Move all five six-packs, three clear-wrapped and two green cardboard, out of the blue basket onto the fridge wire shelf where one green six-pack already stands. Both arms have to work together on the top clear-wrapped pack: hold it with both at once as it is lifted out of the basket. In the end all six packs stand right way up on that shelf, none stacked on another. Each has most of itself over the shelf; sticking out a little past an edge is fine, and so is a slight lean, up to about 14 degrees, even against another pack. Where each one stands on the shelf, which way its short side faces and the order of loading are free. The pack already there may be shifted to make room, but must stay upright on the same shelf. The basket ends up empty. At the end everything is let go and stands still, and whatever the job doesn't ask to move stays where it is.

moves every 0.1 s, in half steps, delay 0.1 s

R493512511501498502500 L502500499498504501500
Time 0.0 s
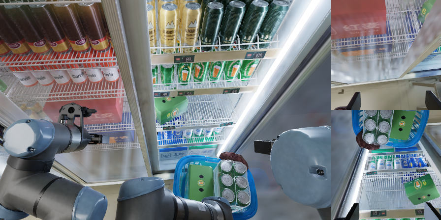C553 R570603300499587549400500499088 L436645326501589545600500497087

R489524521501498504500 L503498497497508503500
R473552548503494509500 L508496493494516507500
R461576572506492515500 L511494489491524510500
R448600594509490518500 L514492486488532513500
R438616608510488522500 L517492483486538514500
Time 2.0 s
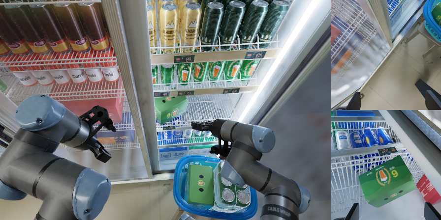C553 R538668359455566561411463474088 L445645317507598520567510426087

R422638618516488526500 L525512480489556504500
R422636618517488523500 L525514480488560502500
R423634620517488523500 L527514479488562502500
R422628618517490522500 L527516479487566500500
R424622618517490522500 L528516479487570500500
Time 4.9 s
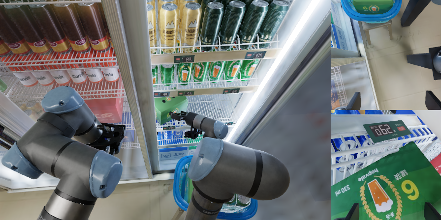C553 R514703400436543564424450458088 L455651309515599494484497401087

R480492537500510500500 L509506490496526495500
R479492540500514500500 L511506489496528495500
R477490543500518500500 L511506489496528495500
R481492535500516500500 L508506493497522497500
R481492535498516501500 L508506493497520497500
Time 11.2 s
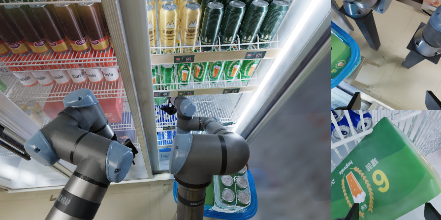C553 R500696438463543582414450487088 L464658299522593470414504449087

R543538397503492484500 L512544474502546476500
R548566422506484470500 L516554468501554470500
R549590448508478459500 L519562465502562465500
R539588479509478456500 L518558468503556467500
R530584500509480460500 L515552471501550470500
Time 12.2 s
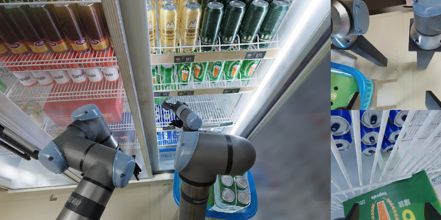C553 R508711426464549580407473474088 L468670292529587461404526488087

R503502501
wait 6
R498500507 L501504497501504497500
R496500512 L502510495502510495500
R494500524 L507516489503516490500
R491502533 L510522486503522486500
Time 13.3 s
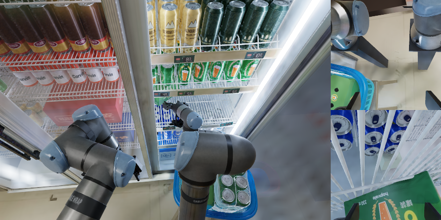C553 R509712427464549580407474474088 L468671292530587460404528489087

R489502528 L508518488501518487500
R490500529 L508518488501518487500
R489500528 L508516488502516489500
R489500528 L509514490502514489500
R490500529 L507514491500514489500
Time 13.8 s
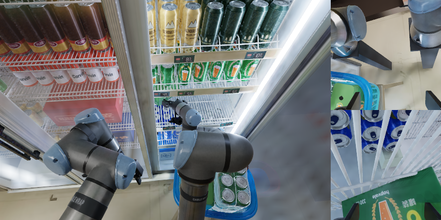C553 R508712432464549580407474474088 L469674290531585458406534499087

R488500532502498499500 L509514490500514489500
R487500535502496499500 L509516490502514489500
R486500537502494499500 L510518488501516487500
R483498540500492500500 L512520487501516487500
R485498533500492500500 L511516489502514489500
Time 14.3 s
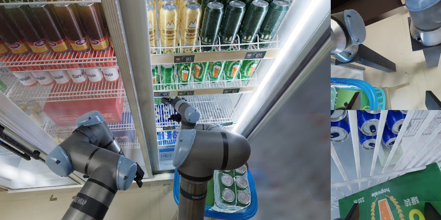C553 R507711437464548580407474473088 L470676289533584456408539505087

R483498534500492500500 L511514489500514489500
R500500500500500500500 L500500500500500500500
R500500500 L500500500500500500500
R502500493
R502500493
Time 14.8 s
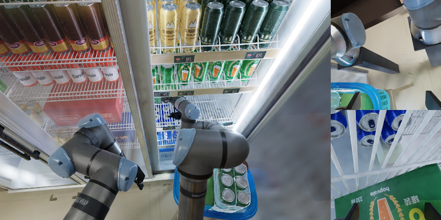C553 R506711440462548579408474472088 L471678288534582455410542509087

R500498496
R499496496
hold
hold
hold
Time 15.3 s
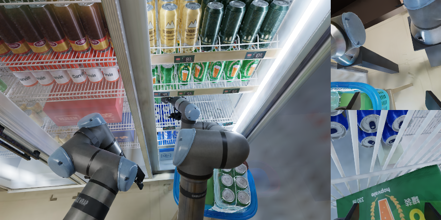C553 R506711439463549579407474472088 L471678288534583455410542509087

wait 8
R501502502
R500502504 L502502499
R496500512 L503504497
R494502517 L505506496
R488502524 L507508495501504497500
R485502529 L508510493500506496500
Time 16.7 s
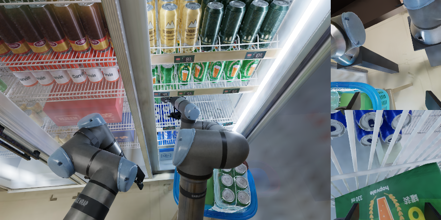C553 R506711440463548579407474472088 L471678288534583455410542509087

R481500535 L510510492501510491500
R478500538 L510512492500512489500
R477500541 L512512491500512487500
R500500500 L500500500500500500500
L500500500500500500500
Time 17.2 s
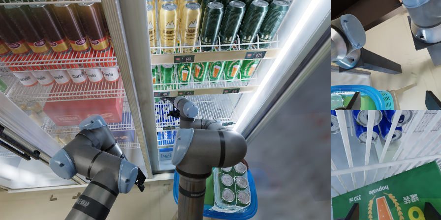C553 R504710443463548579407474472088 L472679287535582454412546513087

R505502490
R504502488
R505498492
R502498495
hold
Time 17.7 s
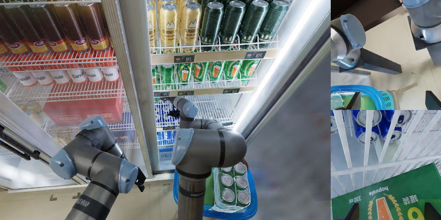C553 R504711443463549579408474472088 L472679287535582454412545513087

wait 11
R499500503
R498502505 L502502499
R495502510
R493502515 L503504497
R489502521 L505506496499502498500
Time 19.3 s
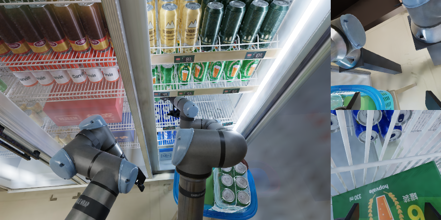C553 R504710443463548579407474472088 L472679287535582454412545513087

R484500527 L507508495500504496500
R481500530 L507508495499508492500
R479500536500502500500 L508510493500510489500
R476500539500504500500 L508510493500512489500
R476500539500508500500 L508512493500512489500
